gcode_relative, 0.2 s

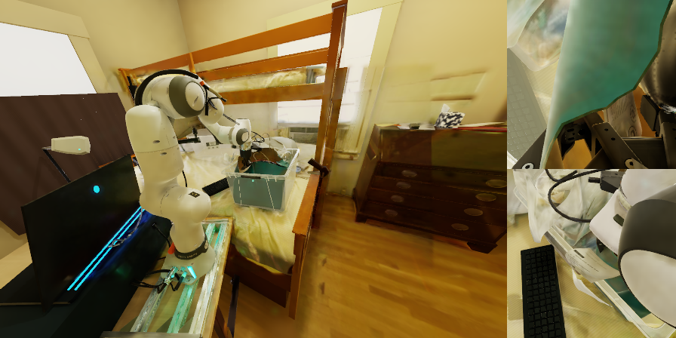R 490 -196 193, 3 2 -100, -89 -45 -3, 52. Camera -380 -303 661, 88 7 -46, 3 -100 -8

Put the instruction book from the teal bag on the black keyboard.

G91 G1 X0.1 Y-0.4 Z-0.6 A0.0 B0.0 C0.0 S11.5
